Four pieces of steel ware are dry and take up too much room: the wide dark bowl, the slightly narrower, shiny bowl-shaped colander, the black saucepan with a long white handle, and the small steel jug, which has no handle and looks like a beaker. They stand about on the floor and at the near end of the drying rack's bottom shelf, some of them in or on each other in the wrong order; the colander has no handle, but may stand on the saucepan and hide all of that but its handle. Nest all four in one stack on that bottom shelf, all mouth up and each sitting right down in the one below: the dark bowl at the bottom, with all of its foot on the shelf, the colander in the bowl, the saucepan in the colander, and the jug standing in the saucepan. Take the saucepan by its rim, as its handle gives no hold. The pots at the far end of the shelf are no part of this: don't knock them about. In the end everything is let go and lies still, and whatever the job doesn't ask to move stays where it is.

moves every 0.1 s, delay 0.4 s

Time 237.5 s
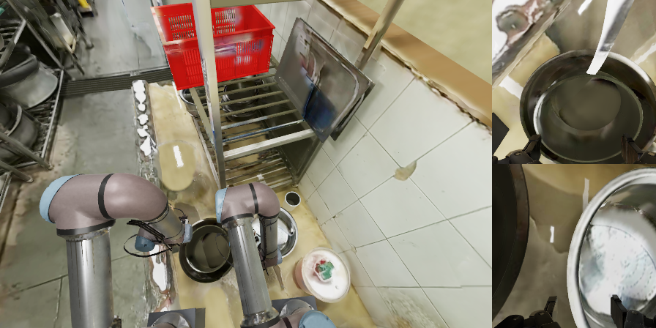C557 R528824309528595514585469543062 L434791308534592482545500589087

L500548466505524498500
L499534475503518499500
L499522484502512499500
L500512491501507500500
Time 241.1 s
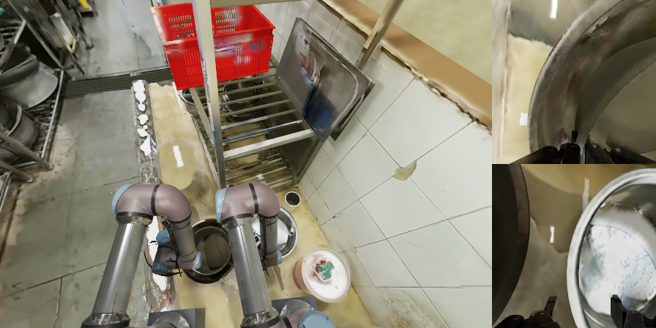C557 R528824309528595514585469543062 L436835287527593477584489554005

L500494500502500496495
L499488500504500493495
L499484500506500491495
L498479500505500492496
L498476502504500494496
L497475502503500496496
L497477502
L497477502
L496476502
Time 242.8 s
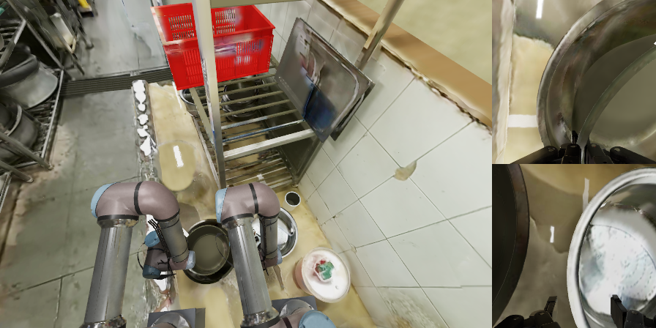C557 R528824309528595514585469543062 L434821285535592481582480553004

L494476501
L494478501
L494477500
L494477500
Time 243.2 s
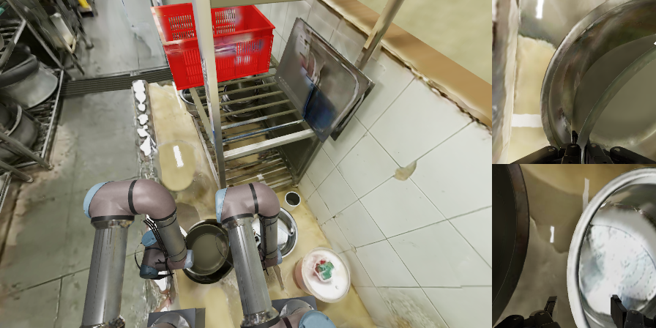C557 R528824309528595514585469543062 L433816285535592481582480553004

L493476500
L494478500
L494478500
L493477500
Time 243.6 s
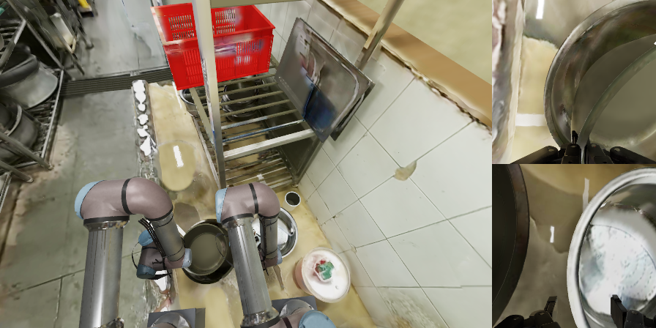C557 R528824309528595514585469543062 L431810285535592481582480553004

L493476500
L493478500
L495483501
L497489501
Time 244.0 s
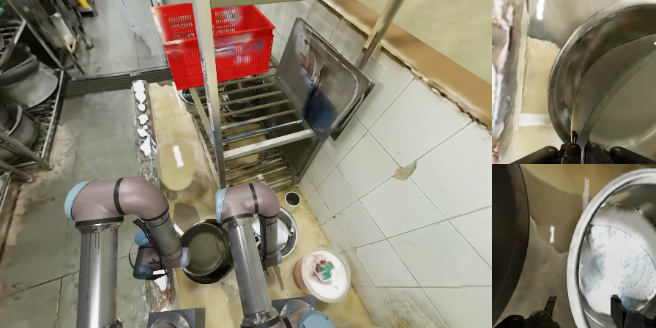C557 R528824309528595514585469543062 L430806284535592481582480553004

L498493502
L499496502
L500497502
L500498502
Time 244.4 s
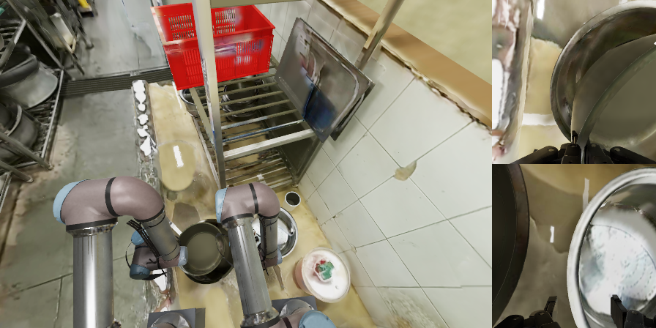C557 R528824309528595514585469543062 L428801284535592481582480553004

L500498502
L500499502
L500499502
L500499502
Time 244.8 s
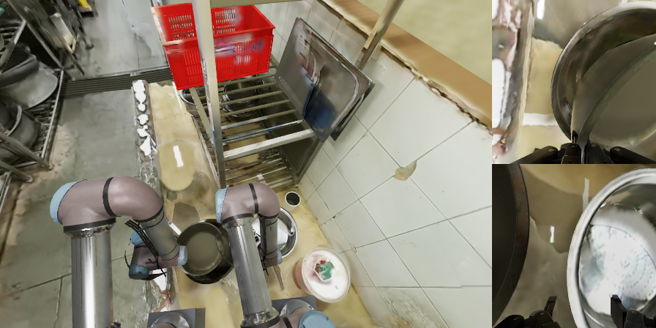C557 R528824309528595514585469543062 L428800284535592482582480553004

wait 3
L497495502500499500496
L490483505500495500496
L479466508500489500496
L467446508500482500496
L455427505499476500496
L446411499499471500496
L441401489499467500496
L440397478500466500496
L445400469500466500496
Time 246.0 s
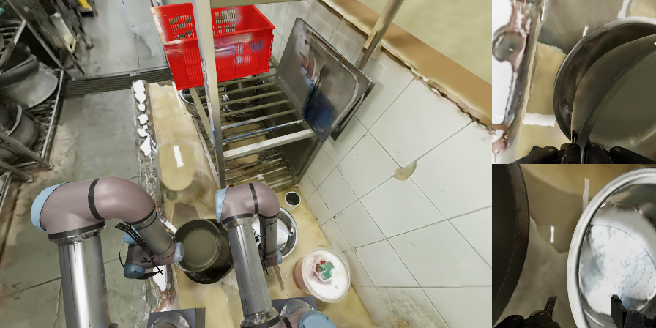C557 R528824309528595514585469543062 L424793286536592485578480559004

L453409463500469500496
L463424463500473500496
L474443469499480500496
L484464478499487500496
